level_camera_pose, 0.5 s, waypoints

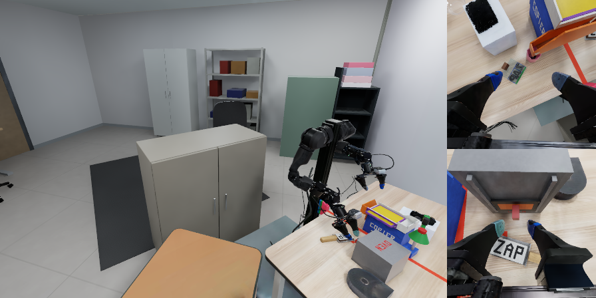R 627 781 774, 34 65 -68, -89 0 -45, 41. L 883 692 1050, 10 76 -64, -99 1 -14, 94. Camera 843, 0 39 92, 100 0 0
R657695443534565432411500455041 L721673513510576436401501486094

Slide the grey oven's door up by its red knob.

R659698439534564431410500456036 L721673513510576436401501486095
